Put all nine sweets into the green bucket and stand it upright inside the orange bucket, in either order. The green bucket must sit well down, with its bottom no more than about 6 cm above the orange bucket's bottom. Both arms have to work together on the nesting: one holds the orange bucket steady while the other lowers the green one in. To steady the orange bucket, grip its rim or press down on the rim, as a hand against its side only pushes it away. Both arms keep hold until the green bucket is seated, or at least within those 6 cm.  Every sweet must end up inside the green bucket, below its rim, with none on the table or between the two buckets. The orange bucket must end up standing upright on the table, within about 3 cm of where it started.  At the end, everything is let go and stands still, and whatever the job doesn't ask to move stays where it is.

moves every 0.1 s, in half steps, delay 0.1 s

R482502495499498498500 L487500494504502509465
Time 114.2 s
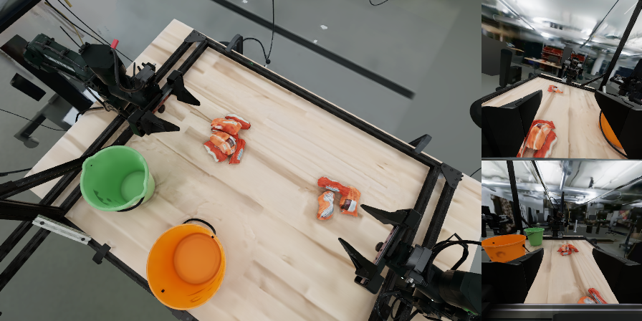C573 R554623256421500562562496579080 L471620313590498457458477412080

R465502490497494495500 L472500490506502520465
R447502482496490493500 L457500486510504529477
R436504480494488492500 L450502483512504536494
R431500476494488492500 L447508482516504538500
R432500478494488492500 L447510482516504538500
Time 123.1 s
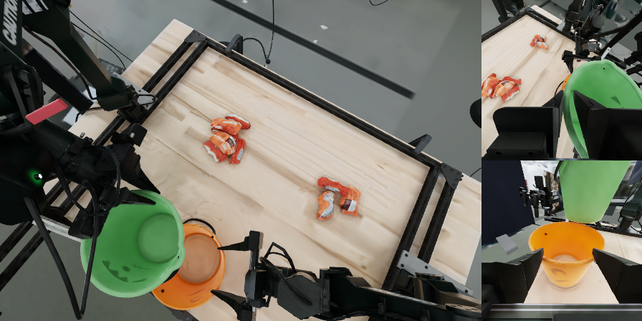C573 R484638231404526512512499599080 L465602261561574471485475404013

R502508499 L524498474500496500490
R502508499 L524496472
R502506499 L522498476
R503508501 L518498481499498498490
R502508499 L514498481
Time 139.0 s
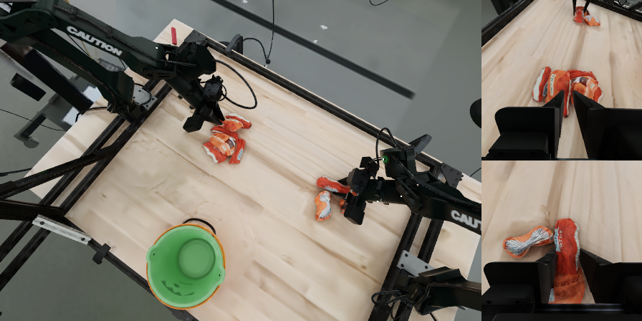C573 R569673282448583520543505590033 L485653324558576469469484406000

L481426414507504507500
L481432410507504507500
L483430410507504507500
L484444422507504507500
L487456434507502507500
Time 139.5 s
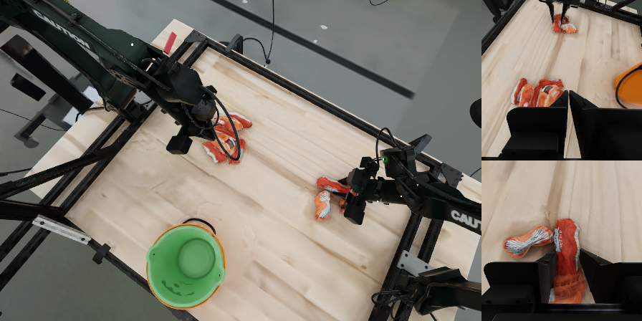C573 R569673282448583520543505590033 L481636302552581472466489406000

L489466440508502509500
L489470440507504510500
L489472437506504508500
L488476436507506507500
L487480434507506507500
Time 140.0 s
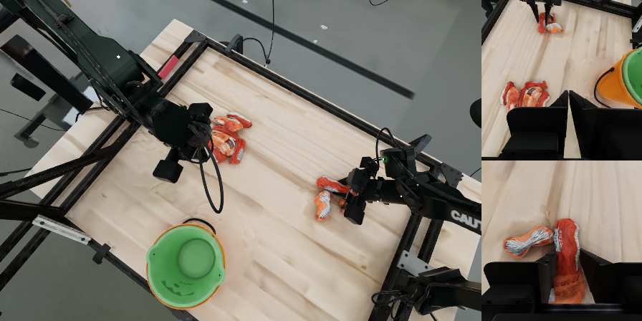C573 R569673282448583520543505590033 L478628286545586475463492407000

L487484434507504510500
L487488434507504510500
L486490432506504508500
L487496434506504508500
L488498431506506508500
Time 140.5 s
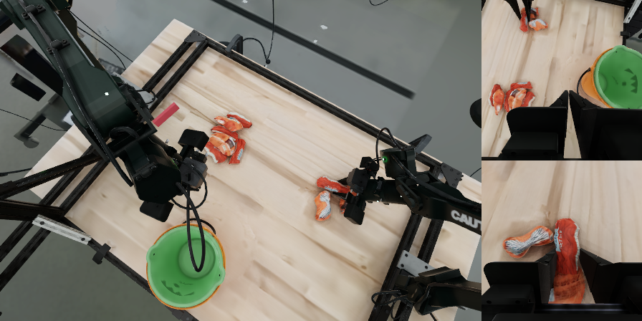C573 R569673282448583520543505590033 L475626269537590478460495409000

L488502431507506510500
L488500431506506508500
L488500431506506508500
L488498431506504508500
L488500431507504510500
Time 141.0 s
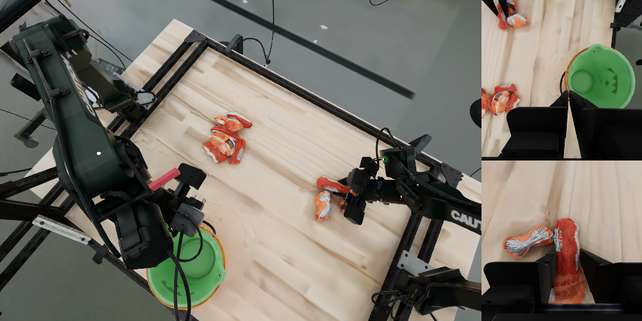C573 R569673282448583520543505590033 L472626251530594482456496411000

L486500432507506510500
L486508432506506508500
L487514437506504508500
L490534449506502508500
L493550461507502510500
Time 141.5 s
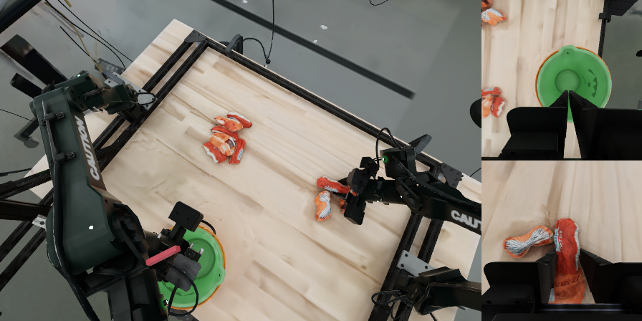C573 R569673282448583520543505590033 L468630236522597486452498412000

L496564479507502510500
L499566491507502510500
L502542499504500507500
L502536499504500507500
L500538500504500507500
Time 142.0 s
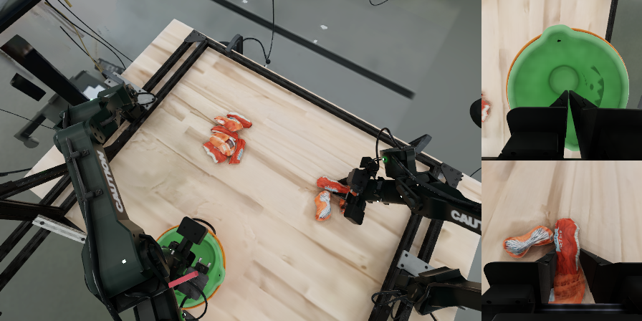C573 R569673282448583520543505590033 L468643233515598490452498412000

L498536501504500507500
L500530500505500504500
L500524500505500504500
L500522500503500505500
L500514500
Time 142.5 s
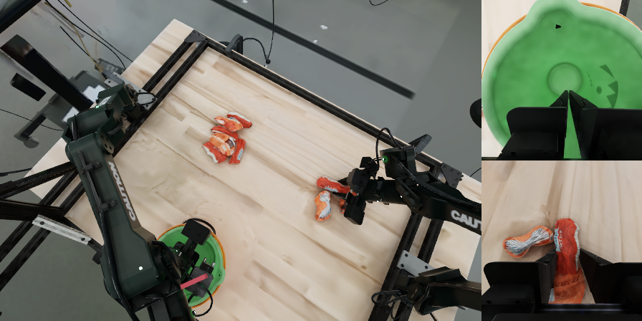C573 R569673282448583520543505590033 L468651233510599494452500412000

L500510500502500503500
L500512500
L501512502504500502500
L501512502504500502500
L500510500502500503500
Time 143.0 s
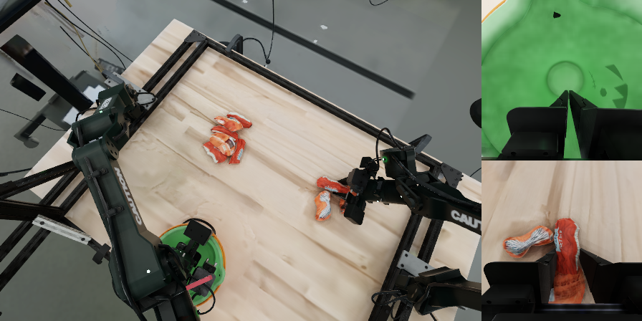C573 R569673282448583520543505590033 L468653233508600496452500412000

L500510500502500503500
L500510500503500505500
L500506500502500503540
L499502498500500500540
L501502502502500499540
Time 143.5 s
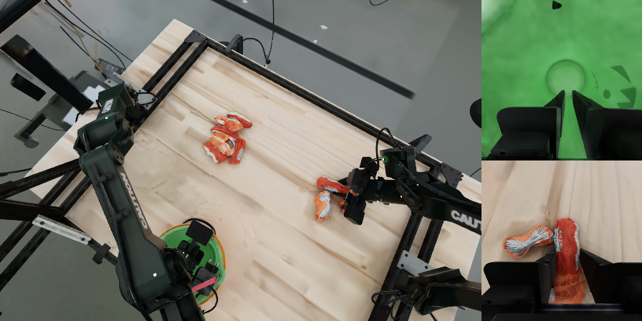C573 R569673282448583520543505590033 L468655233505600498452500412029

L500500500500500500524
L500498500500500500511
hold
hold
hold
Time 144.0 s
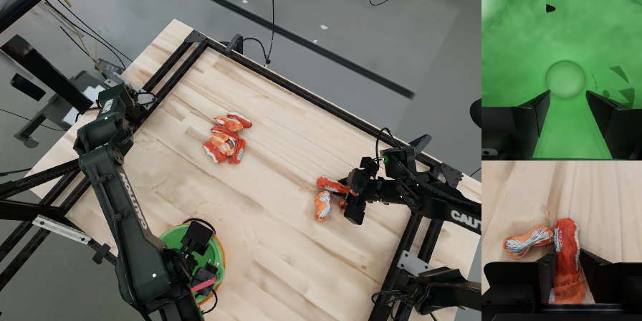C573 R569673282448583520543505590033 L468655233505600498452501412053

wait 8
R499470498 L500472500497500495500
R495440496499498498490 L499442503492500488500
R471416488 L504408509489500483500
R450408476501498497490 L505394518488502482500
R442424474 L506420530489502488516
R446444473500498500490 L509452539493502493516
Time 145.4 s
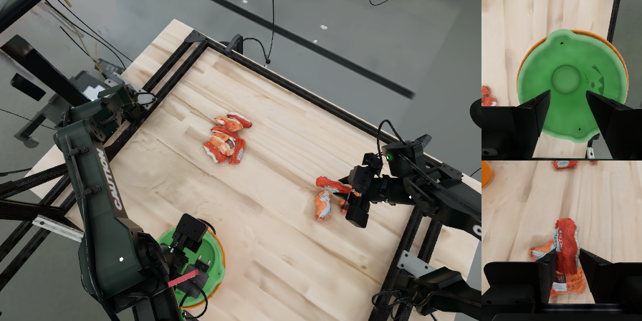C573 R561656278450585519542504591033 L469635236517598490451499413059

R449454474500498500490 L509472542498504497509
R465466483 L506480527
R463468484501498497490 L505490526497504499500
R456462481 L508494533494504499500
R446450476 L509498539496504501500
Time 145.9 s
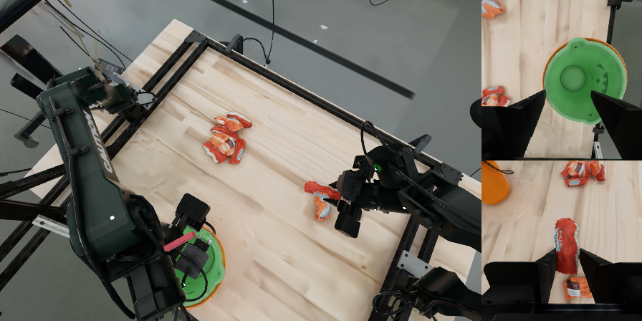C573 R550647273451585519540503592033 L471631245518597487449498414068

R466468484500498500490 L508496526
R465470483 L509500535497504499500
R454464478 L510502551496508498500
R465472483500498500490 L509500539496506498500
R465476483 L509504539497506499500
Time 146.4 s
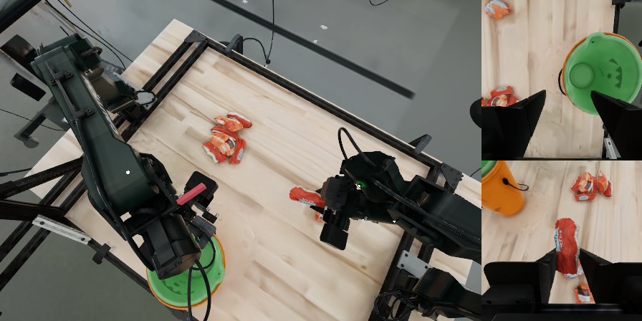C573 R540638268452586518539503592033 L474631255518597484445496416068

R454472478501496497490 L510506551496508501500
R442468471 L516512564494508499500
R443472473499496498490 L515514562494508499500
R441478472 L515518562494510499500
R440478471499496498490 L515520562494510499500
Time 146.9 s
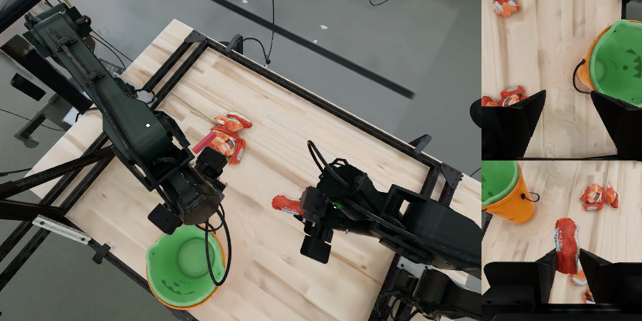C573 R527632262453587516536502593033 L477634270517596479440493420068

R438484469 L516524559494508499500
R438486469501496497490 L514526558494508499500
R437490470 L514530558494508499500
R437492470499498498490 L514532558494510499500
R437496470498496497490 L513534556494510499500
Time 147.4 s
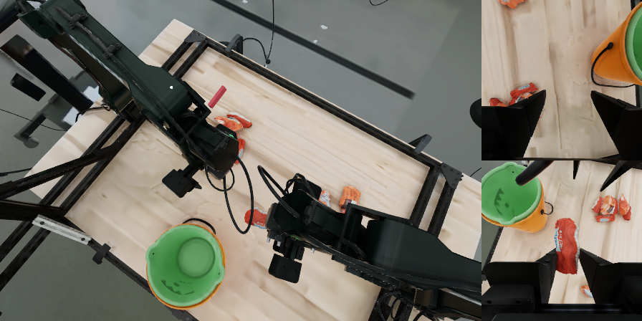C573 R512630254454588515533501594033 L481641285515595473435489425068

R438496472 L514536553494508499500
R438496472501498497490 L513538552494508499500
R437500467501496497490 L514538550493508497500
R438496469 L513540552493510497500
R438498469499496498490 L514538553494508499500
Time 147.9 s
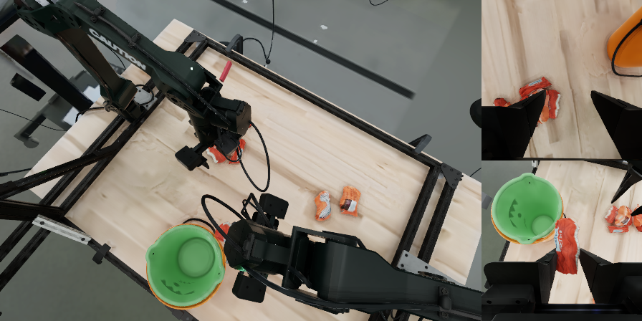C573 R496630246457589514530500595033 L484650299514593467430486430068

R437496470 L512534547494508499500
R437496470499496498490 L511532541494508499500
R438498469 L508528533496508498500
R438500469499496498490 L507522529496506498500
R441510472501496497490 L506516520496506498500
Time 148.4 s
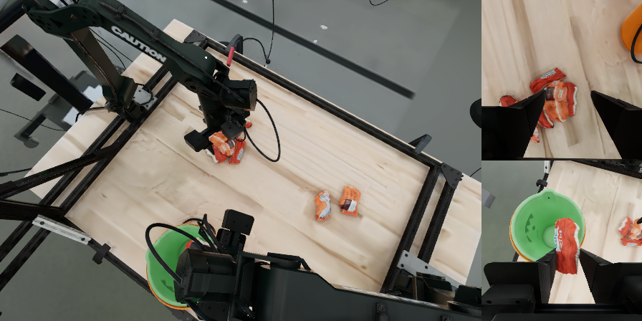C573 R481631239458590512527500596033 L487658309512592462426483435068

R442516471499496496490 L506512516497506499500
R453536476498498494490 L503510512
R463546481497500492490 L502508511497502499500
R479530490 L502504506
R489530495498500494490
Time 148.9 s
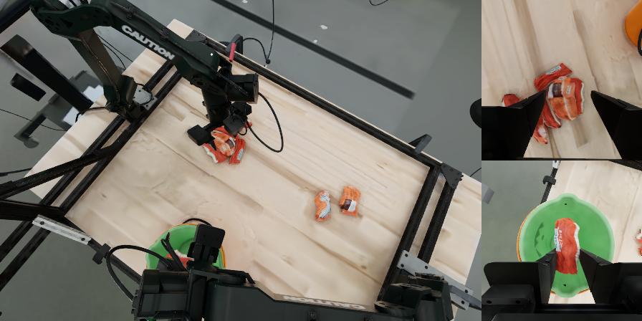C573 R470640233463592510526500597033 L487660312511591460424482438068

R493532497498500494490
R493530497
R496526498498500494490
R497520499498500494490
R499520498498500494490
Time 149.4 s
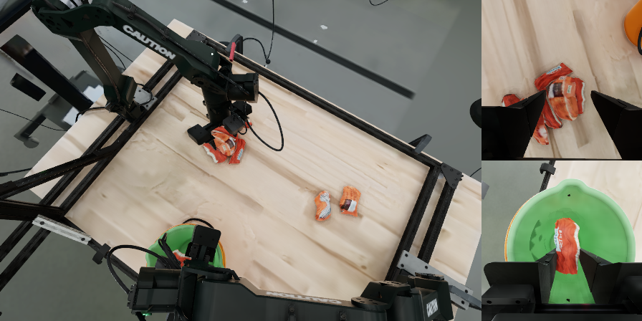C573 R470647233468594509526499597033 L487660312511591460424482438068

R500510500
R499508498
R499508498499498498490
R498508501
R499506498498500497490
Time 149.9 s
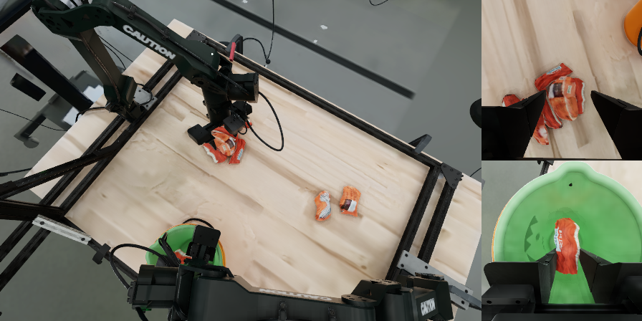C573 R470649233470595509526499597033 L487660312511591459424482438068

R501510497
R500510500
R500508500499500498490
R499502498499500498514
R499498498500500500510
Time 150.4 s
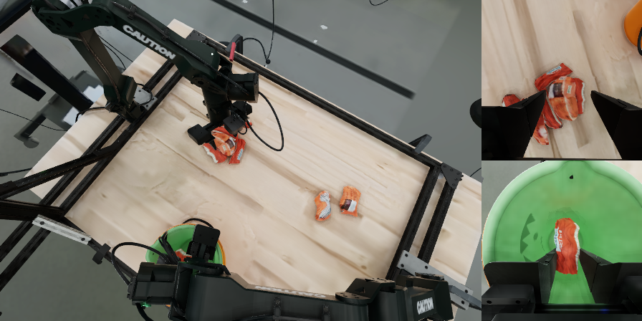C573 R470651233472596508526500597033 L487660312511591459424482438068

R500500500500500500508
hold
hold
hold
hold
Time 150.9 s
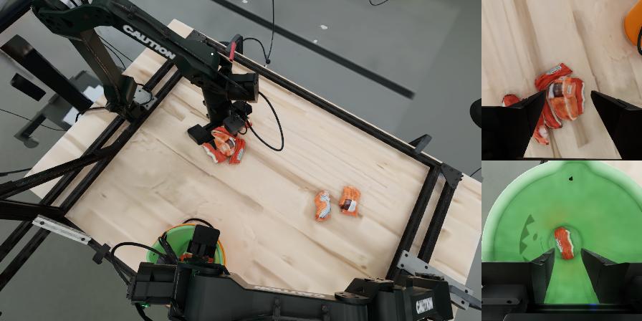C573 R470651233472596508526500597042 L487660312511591459424482438068

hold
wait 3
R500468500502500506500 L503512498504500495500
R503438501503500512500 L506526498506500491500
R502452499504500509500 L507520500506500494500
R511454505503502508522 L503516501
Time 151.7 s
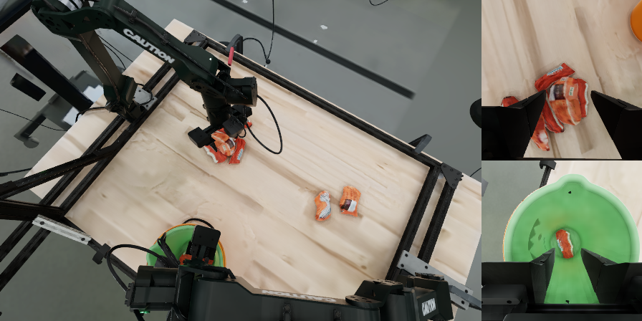C573 R470643233467594509526500597042 L488664312515591462423487438068

R521446510501504509522 L502520499502500499500
R527430511502506513514 L503524501
R542446520501512509500 L501524502
R558468526499516503500 L500522500
R564486527497520499500 L500518500
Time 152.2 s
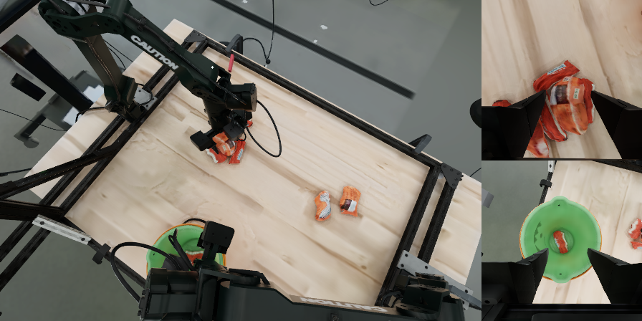C573 R478632236462592512533501594064 L488669312515591462423487438068

R566494531496524498500 L500516500
R567500528497524495500 L500510500502500499460
R567504528497524495500 L500504500502500499460
R565508529498524497500 L498502501500500500460
R564510527496524498500 L497502502501500502460
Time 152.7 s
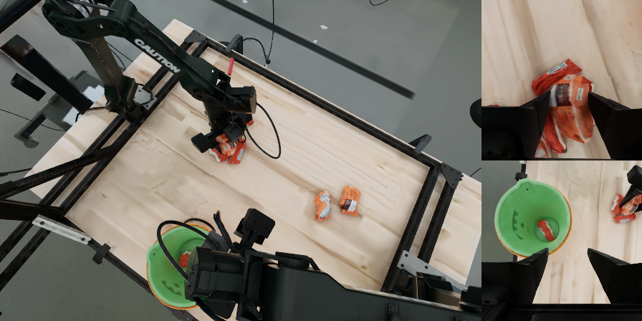C573 R495631244468593517552502586064 L489670311516591462423488438050

R564514527498524497500 L497502502501500502460
R564516527498524497500 L498502501501500502460
R564520527498526497500
R562522528499526498500
R561526527499524498500
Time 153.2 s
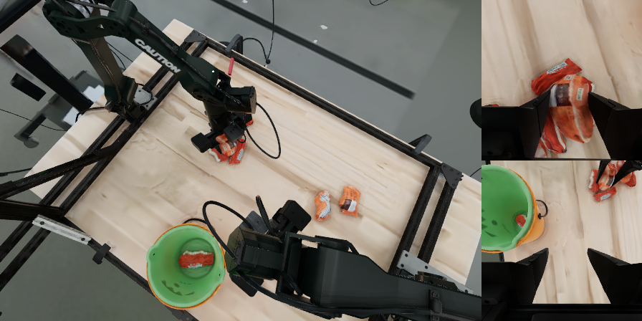C573 R511635250475594522569501572064 L489670312516591463423488438050

R561526527499524498500
R560528525499524498500
R558532526502526499500
R558534526502526499500
R557534524502524499500
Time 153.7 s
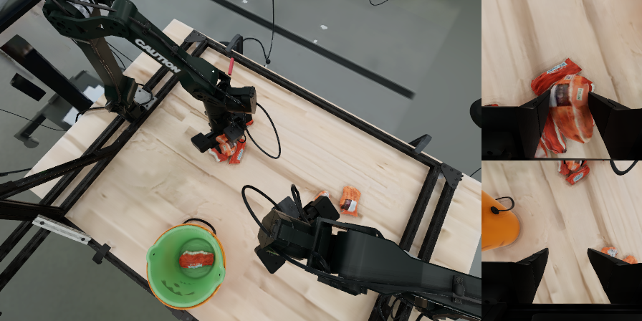C573 R526643256482595527583500556064 L489670312516591463423488438050

R557536524500524500500
R555536526502524499500
R555538526502526499500
R557538524503526501500
R555536526503524501500
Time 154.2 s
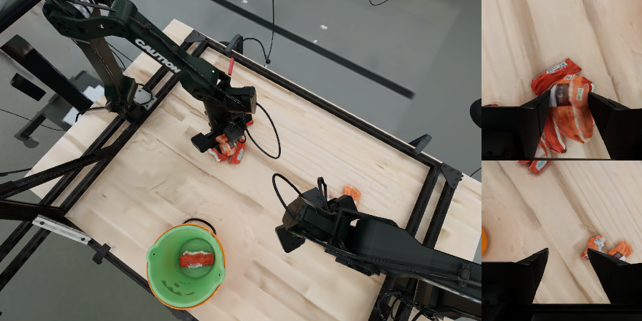C573 R541652262489594531593499537064 L489670312516591463423488438049

R554536524503522501500
R533520514503514501500
R528518513501514502500
R529518514503516501500
R529518512503514501500
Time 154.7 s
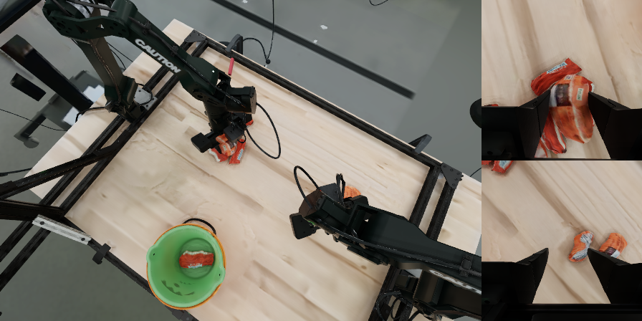C573 R551658266494594534597498522064 L489670312516591463423488438049

R523514509503512501500
R518512509503512501500
R518512509503510501500
R511506505501506502500
R508504504501506502500
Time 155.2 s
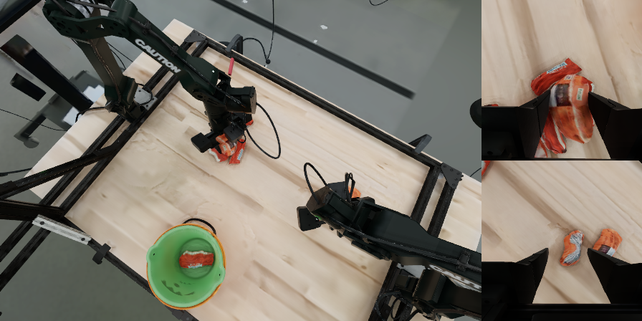C573 R555661268497593536599498513064 L489670312516591463423488438049

R509506503500506500500
R509506503500506500500
R508504504503504501500
R507504503503504501500
R508504504503506501500
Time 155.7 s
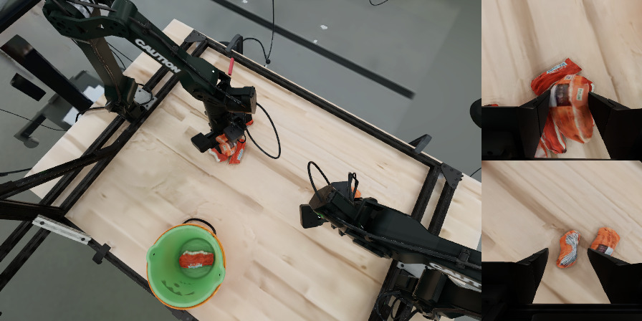C573 R557663269498593537600498510064 L489670312516591463423488438049

R506502506501506502500
R505500504
hold
hold
hold
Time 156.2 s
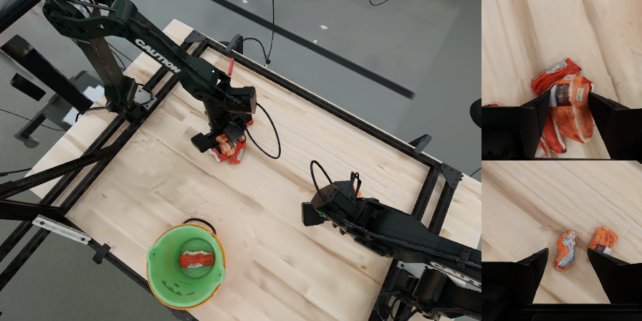C573 R558663269499593538600499507064 L489670312516591463423488438049

hold
R497514499500510500500 L501470497
R496526501500520500500 L496442493503498501490
R497520499500518500500 L498452494
R500516500500510500500 L497456481
R500518500 L494448466502496499490
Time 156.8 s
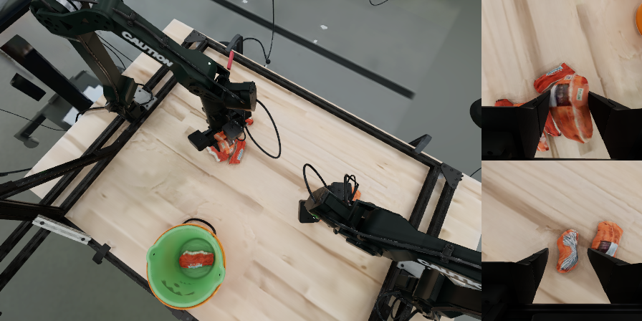C573 R558667269502592538600499496064 L488662310515592465423488437049

R498524501500504500500 L493434454
R499516503 L496458472
R498512501 L494464466502498499490
R500512500 L491460453
R500514500 L488450438502496499490
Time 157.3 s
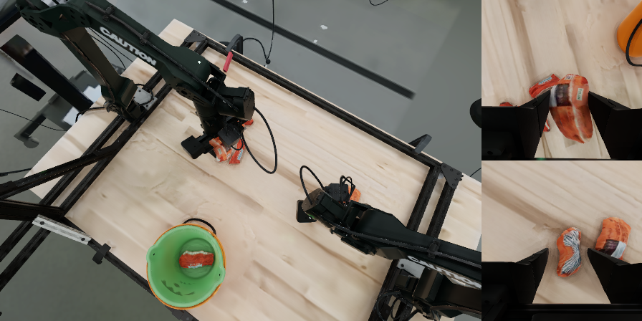C573 R558671269503593538600499495064 L486651300516593467425490434049

R503510501 L492466460
R500508500 L492466460500496500490
R501510502 L492460452
R503510501 L489454445502496499490
R500506500500500500460 L487460444503496501490
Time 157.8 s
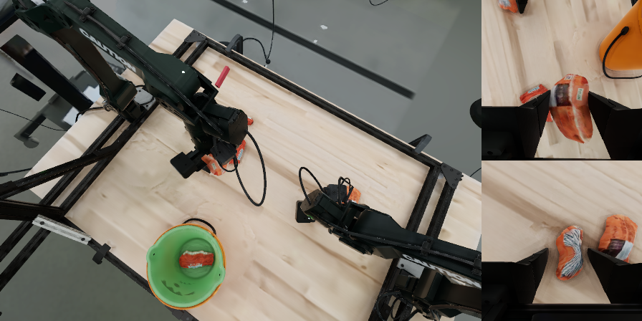C573 R558673269503592538600499494064 L483641288517593469427491432049

R500502500500500500460 L487462441504494499490
R500500500500500500460 L488464438504494499490
R500500500500500500461 L487466437503494501490
R500500500500500500461 L486470435503494501490
R500500500500500500461 L487474434503494501490
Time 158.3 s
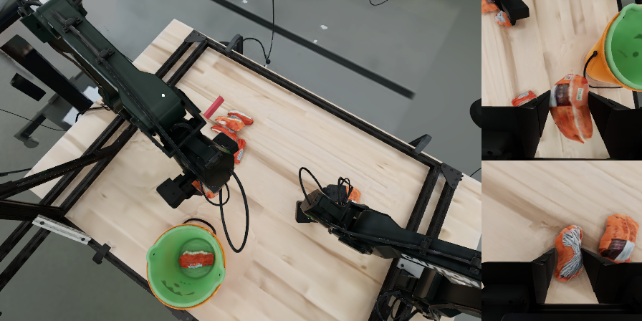C573 R558674269503592538600499494040 L480634272518595474430493428049

L486478432503494501490
L486482432504494499490
L486486432504494499490
L485490431503494501490
L485494431503494501490
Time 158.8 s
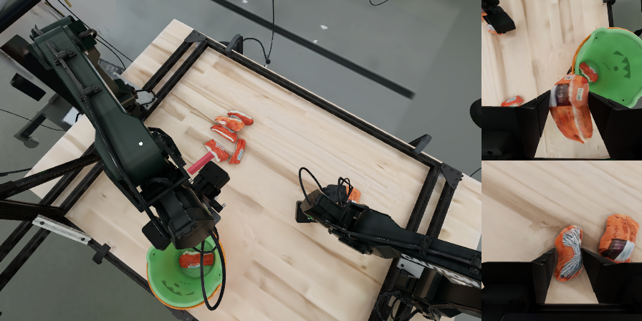C573 R558674269503592538600499494040 L476631255519596479434497425049

L485494431502494499490
L482500430503494501490
L485502431503494501490
L487516437503494501490
L487526441504494502490
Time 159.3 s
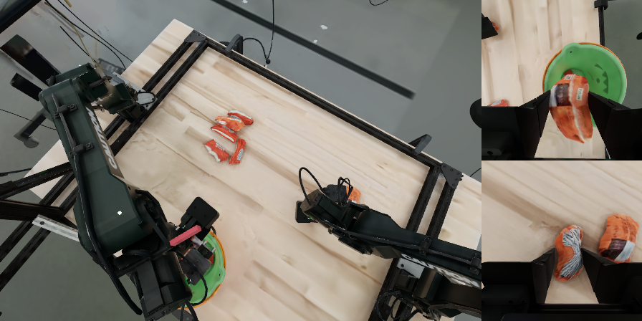C573 R558674269503592538600499494040 L472632238520597484438500422049

L491544453505496504490
L494554466506498506490
L497534481
L499530491503500505490
L499532496502502506490
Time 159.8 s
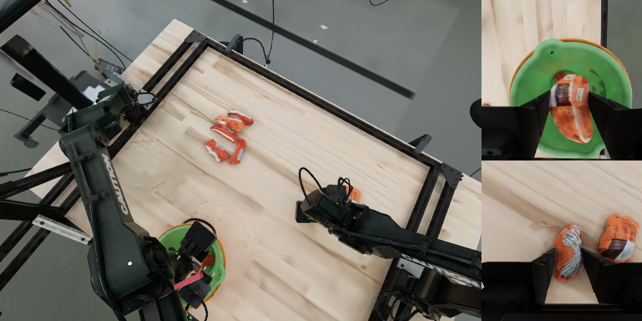C573 R558674269503592538600499495040 L471643232517598489440502420049

L499532496502500506490
L499528496503500505490
L501522497502500503490
L499518498502500503490
L499510498
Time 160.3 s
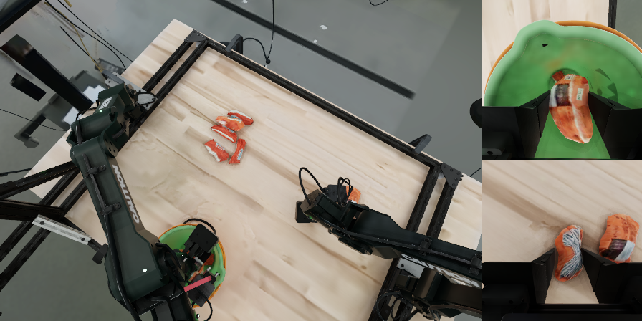C573 R558674269503592538600499495040 L471651231513599492439502420049

L500508500499500503490
L500508500
L499508498501500502490
L501506497501500502490
L501506497
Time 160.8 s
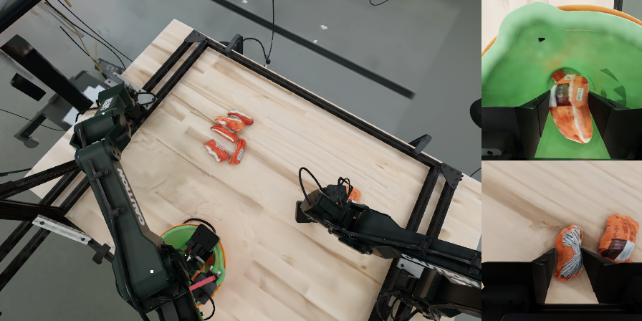C573 R558674269503592538600499495040 L470653232511599494440501420049

L501506497499500503490
L499506498
L500502500501500502514
L500500500500500500511
L499496498500500500509
